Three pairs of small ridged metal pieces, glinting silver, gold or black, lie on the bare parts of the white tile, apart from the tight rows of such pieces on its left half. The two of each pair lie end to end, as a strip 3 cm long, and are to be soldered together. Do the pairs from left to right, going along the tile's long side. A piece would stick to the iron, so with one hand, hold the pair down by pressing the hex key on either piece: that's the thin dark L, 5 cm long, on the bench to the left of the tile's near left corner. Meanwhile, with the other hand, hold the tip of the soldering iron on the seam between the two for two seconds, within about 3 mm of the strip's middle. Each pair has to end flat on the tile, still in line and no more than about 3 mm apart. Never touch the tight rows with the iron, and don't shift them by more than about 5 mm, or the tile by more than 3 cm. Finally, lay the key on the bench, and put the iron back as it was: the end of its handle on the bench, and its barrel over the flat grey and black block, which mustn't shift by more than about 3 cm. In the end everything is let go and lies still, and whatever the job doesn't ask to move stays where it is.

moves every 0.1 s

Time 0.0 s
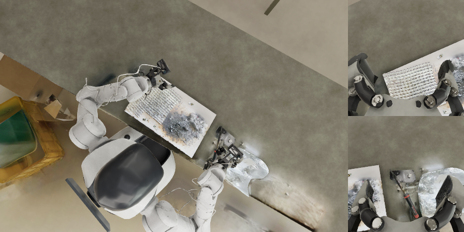C586 R581803235555557562574502432121e532806128 L496797327569559542551501414120e390807295

R499504499500499500492 L493504500498499502495
R498508498499498500492 L486508500497499504495
R496514495498496501488 L476514500495498507492e475482509
R495516494498495501492e495491480 L469518500493497509494e468476511
R496517494498496502495e495489480 L468517503495497509500
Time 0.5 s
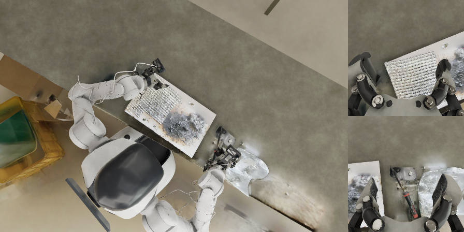C586 R579808233551558564578502437107e529805123 L486803327561569539554499416111e381801298

R496517493498496501491 L469517501494497509494
R496518493498495501492 L468518500493497509495e474479503
R495519493498495502495 L468518500493497509500e471474504
R498513495498498501500 L477512502497498507500
R498513495498498501492 L478513501496498506495
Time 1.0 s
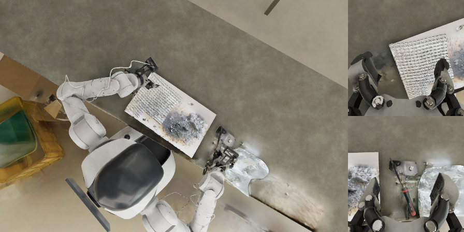C586 R577816231545560566582501443099e526803117 L473811327549580533558499418106e371793298

R496515494498496501492 L472517499493498508495e479480499
R495519493498495501495 L467520500492497510500e476475499
R498513495499497501500 L476513504496497507500
R497513495499497502492 L477513499496498506495
R497515495498496501492 L471515496495498507495e482484493
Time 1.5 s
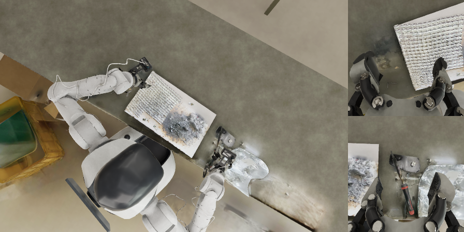C586 R575822229539562568586501449088e522803114 L460819326538589526561497421100e363787296

R496519493498496501495 L467518495493497508500e479481491
R497512495499497501500 L477512498497498506500
R497513495498497501492 L478512495497499505500
R497515495498496501492 L472513492496499505500e484491486
R496518493498496502495 L467516490494498506500e481488483
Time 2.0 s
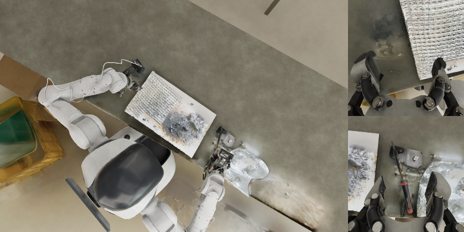C586 R573830227533565569589501455079e519802111 L446826324528594520563497423098e355782290

R497512495499497501500 L476511493497498505500
R497512495499497501492 L477511492497498505492
R496515494498496501492 L472513490495499505492e486490486
R496519493498496501495 L467516489494498506494e484486483
R497513495498497501500 L477511494497498505500
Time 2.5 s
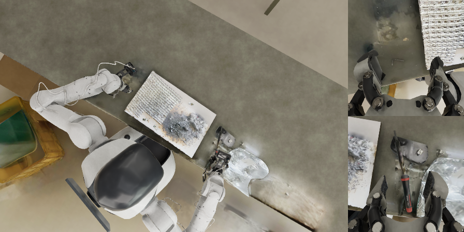C586 R571836225528567569592502461071e517800108 L433832320519597513566498425090e349777283

R498513495498497501492 L477511493497498505495
R497514495498496501492 L472512491496499505500
R496518493498495501495 L467515489495498506500e487483484
R497512495499497501500 L478510493497498504500e490477495
R498511495499498501500 L479510494497499505500
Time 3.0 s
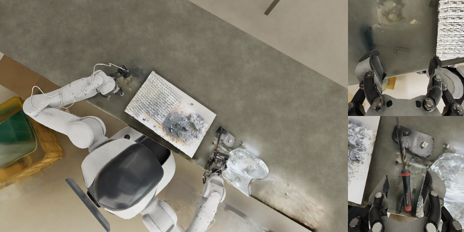C586 R569843223523569569594502467064e516799107 L422837316511599508568498426086e344773278

R497511496499497501500 L478510493496499505500
R498512495498497501500 L479510493496498504500
R498510496 L483508495498498503500e494480497
R498507497499498500500 L486506496498499503500e495476502
R498506498 L487504497498500503500
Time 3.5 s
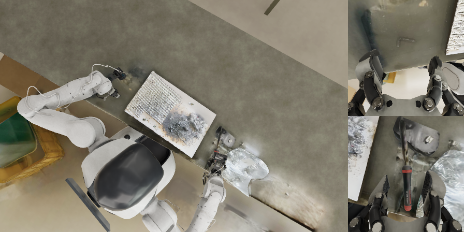C586 R568847221519570569596502472064e516799106 L413842313505600503569499428086e342766276

R500505498 L491504498
R499505499499499500500 L493504498499499501500e499488501
R499504499 L493503498e499486504
R499503499 L492503499499500502500
R500503499500499500500 L493503498
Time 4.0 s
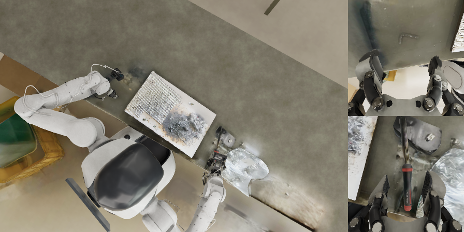C586 R567849221518570569596502473064e516799106 L410843312503600501569499428086e341762275

R499504498 L494503498499499502500
R500503498 L496502499
L498501500
hold
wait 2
L499502500500503500492
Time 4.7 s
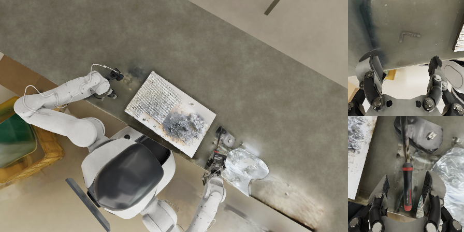C586 R567850220517570569596502474064e515798106 L409844312502600501569499428085e341761275

L499503500500506499492
L500505500500511498489
L500507501500515498492
L499508501500517497489
L499508501500518497493
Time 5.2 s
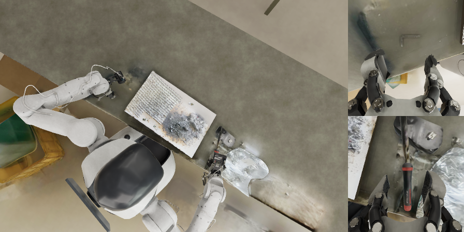C586 R567850220517570569596502474064e515798106 L409847313506600500549497413069e341760275

L499509501501518498490e499506494
L499509501501519498493e499509494
L502508500500518496490
L501508501500518496493
L500508501500518497490
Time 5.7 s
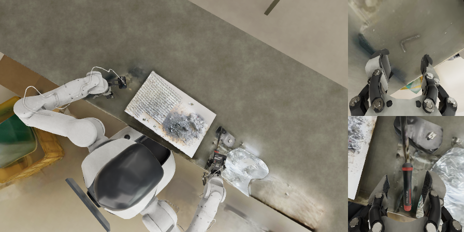C586 R567850220517570569596502474064e515798106 L409851313511599499516497401055e340762273

L499509501500518498493e500511496
L500509501500519498489e500514494
L502508502500518496492
L502508502500518496492
L500509501500518497500
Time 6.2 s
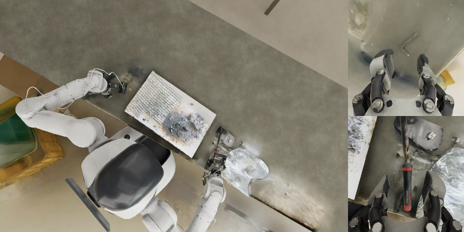C586 R567850220517570569596502474064e515798106 L409855313514599495484498401042e340765272

L501509500500516497500
L501508500500513498500
L501507500500510498500
L502505501500507498500e502490510
L502505500500506499500e502487512
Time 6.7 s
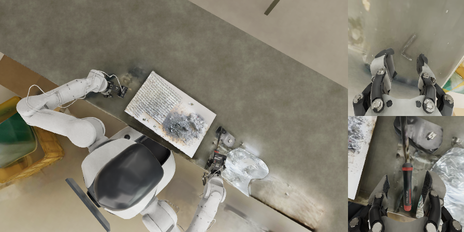C586 R567850220517570569596502474064e515798106 L410859313517598492461499408040e341765275

L498506500500507500500
L499506499500507499500
L500504499500504499500
L501501499500502499500e502491508
L501501500e502489510
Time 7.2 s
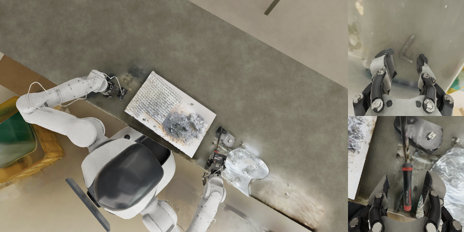C586 R567850220517570569596502474064e515798106 L410861313517598491454500411040e342762277

hold
hold
hold
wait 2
L500501500
L500502500
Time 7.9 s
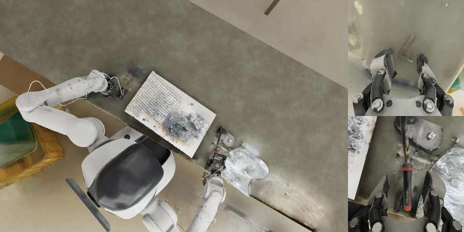C586 R567850220517570569596502474064e515798106 L410861313517598491454500411040e342761278

L500502500
L500502500
L501502500
L501502499
L501502499
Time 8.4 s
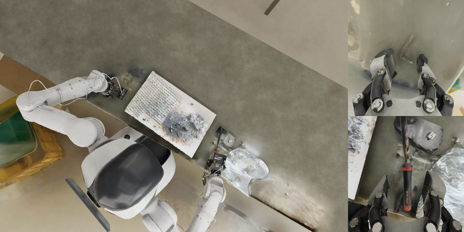C586 R567850220517570569596502474064e515798106 L409862312517598491454500411040e342761279

L501502500
L501502500
hold
L501502500
L501502501
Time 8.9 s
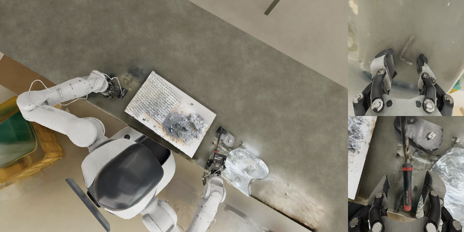C586 R567850220517570569596502474064e515798106 L410863312517598491454500411040e343761280

L501502500
L500500500
hold
hold
hold
L500501500
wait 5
R500505501 L500501499500500500460
R500509501 L500501499500500500460
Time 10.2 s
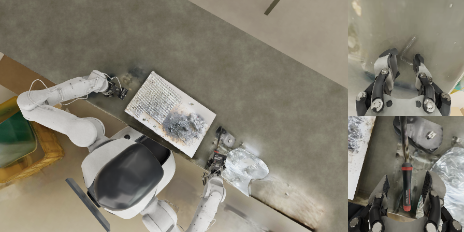C586 R567851220517571569596502474064e515799106 L410863313517598492454500411025e343761280

R500518503 L499500499500500500473
R501524505 L501500499500500500479
R501526505 L501499499500500500479
R501524505 L501499500500500499479
R501517504
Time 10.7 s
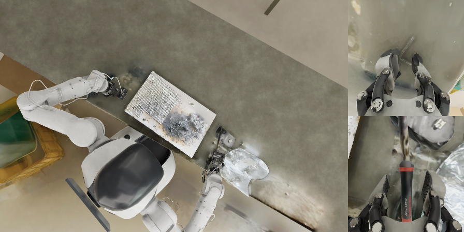C586 R568861221517571569596502474064e515802108 L410863313517598492454500411022e343761280

R500511503
R500504502500500500460 L500499499
R500502502500500500460 L500498499
R500500502500500500460 L502493499
R500500501500500501467 L503488499500499501490
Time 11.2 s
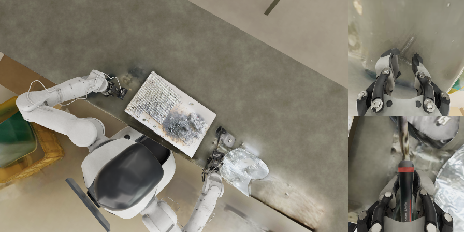C586 R568864222517571568596502474026e515804110 L410861313517598492454500411022e343761280

R500499501501500501475 L512482500500495503490
R500499501501500500475 L521479500500491504490
R500499501500500500475 L530479500501489505490
L532481499501488505490
L527485499501491504490e514505522
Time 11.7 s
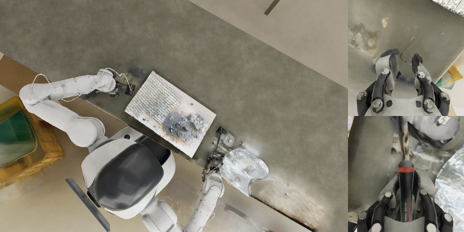C586 R568864222517571568597502474026e515804110 L419853313510599494472497404022e347759288

R500498501 L527487496501490504490e517503525
R500496501 L532486491500487505490
R499496501 L525489492500492504490
R498490502500499500490 L521494486501492504490
R496485502500498500490 L522496477500488506490
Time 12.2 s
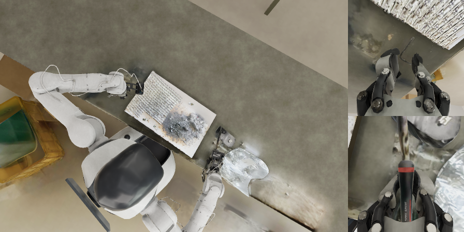C586 R567864222516572568597503474026e515803109 L431848310503600496493496400022e357757301

R497485502 L520496478500492505490
R490486502498495499490 L518498478500492505490
R482485503495491498490 L518499471500489505490
R482485504496491498490 L516499473500491505490
R481486505496491498490 L511501470500492505490
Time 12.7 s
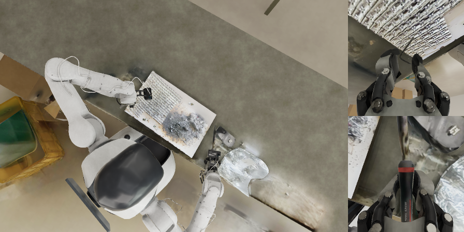C586 R560857222510576564599499485026e519799108 L442847296494600495516496401022e378749316

R478487504495489499490 L510502467500491505490
R476485506495488499490 L509502463500492505490
R477486505495489498490 L509502464500492504490
R476486505495488498490 L507502462500492504490e545497509
R476486505495488498490 L506503462499492504490e546499506
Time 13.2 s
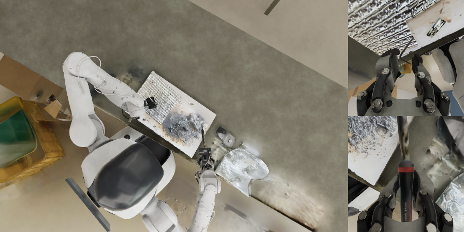C586 R548852222499583556600497505026e524797110 L446848278488599493534498406022e398747322

R473484506494486497490 L505502469500494504490
R468482506493484497490 L505502474500494503490
R479486506496490498490 L503501483500497502490
R479486507496490499490 L500501493e515492499
R471485505493486499490 L500500500
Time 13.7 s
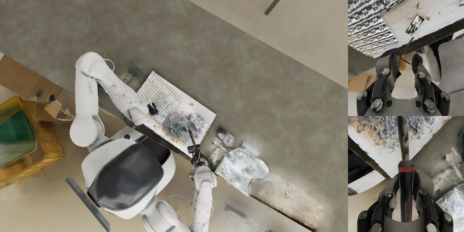C586 R534847222491590543596497527026e529798116 L448849270484598493541499409022e411747323

R477485508497489499490e519493515
R479485508497489498490e522491517
R474486503492486497490 Le509486498
R478487506496489498490 Le512483497
R477486508497489498490e525484522 L500500504
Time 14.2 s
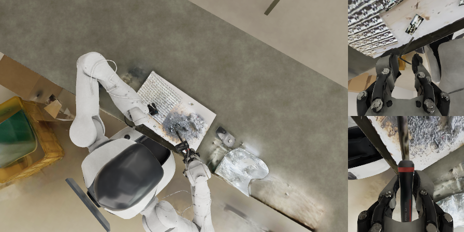C586 R523842224486593533589498545026e536799125 L448849269484598492540499409022e414744322

R472485504493486498490e540463529
R481487503495489497490
R484489507496490496490 Le511485496
R472490509494487498490 Le514481495
R481491507496490498490 L500499503
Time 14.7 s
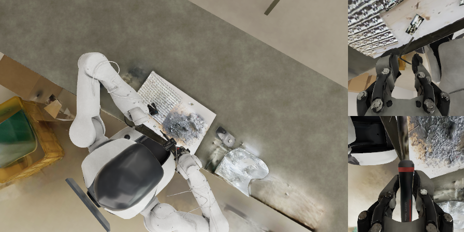C586 R509837225482597518578503563025e551785142 L448849270484598492540499409022e417739321

R486498514499495498490
R479505520499497499490e508494539
R479504518499496500490e508491535 Le511487495
R485504516 Le513483494
R487506516 L500500503
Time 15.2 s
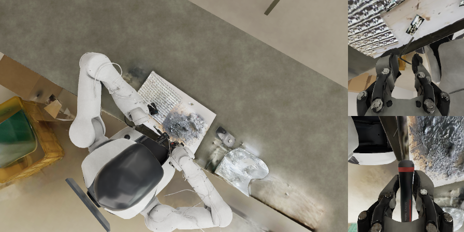C586 R501839232483597515575503566025e554781156 L448849270484598493540500409022e421734319

R486506515
R488506512e504486521
R490505510e505480519 Le511487494
R497501506 Le513484492
R497501506 L500499503
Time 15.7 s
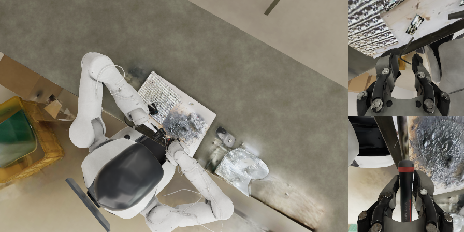C586 R497842237483597515575503566025e555778165 L448849270484598493540500408022e424731317

R495501505e503486511
R495501506e503481512
R498501505 Le510489493
R497501505 Le512487492
R495501505e501486512 L500500503
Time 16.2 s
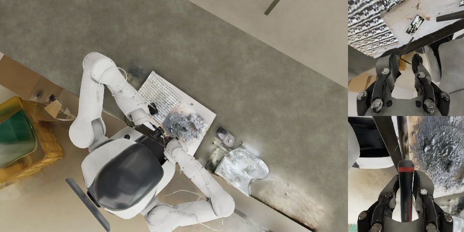C586 R494843239482597515575503566025e556774169 L448849270484598493540500409022e427727315

R496501505e502482511
R501500502
Le504496497
Le504496497
hold
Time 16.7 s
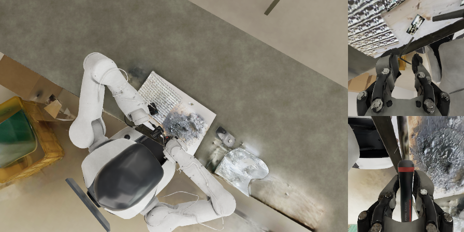C586 R494843240483597515575503567025e556770171 L448849270484598493540500408022e428726314

hold
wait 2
L500502500
L500504500
L500506500
Re501486505 L500506500e509500496
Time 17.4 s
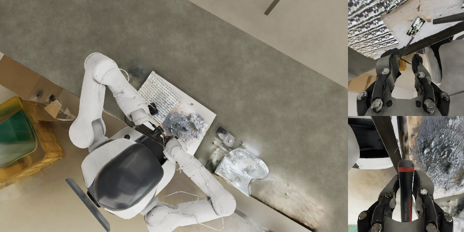C586 R494843240482597515575503567025e556769171 L448850270484599493540499409022e429727314

Re501483505 L500506500e511498496
R502499500 L500506501
L500504501
L499503499
Re500491504 L500502500
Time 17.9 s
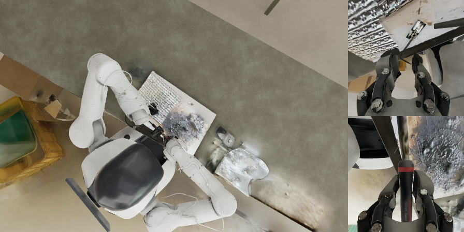C586 R494843240483597515575503567025e556765172 L448852270484599493540500408022e432727313

Re500490504 L500502500
L500502500e506497496
L499502499e507497496
L500500500
hold
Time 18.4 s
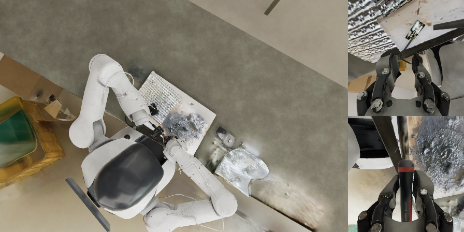C586 R494843240483597515575503567025e557763172 L448852270484598493540499408022e434726312

hold
hold
R497501501 L500501500
R494501503 L500502500
R492502504
R492503503
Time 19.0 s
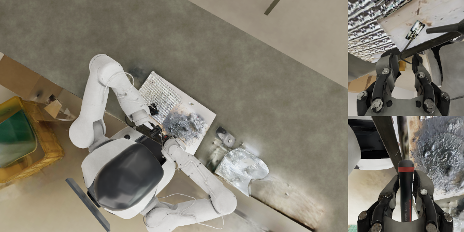C586 R492843241483597515575503567025e556763175 L448853270484598493540500408022e434727312

R492503503
R493502503
R495502502e498495507
R496502502e498494507
R497501502 Le504497497
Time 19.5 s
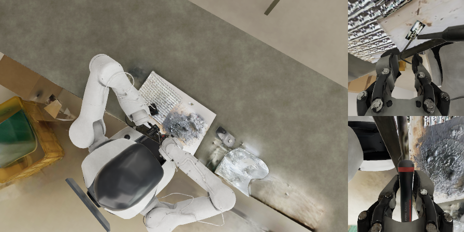C586 R489844242482597515574503567025e555762178 L448853269484598493540500408022e434727312

R496501503 Le504496496
R497501502
hold
hold
hold
R501503499
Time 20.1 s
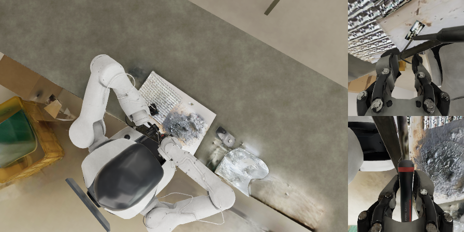C586 R488844243483597515574503567025e555762180 L448853269484598493540500408022e435726311

R501505499
R502505500 L500501501
R502504500
R502504500
R501503499
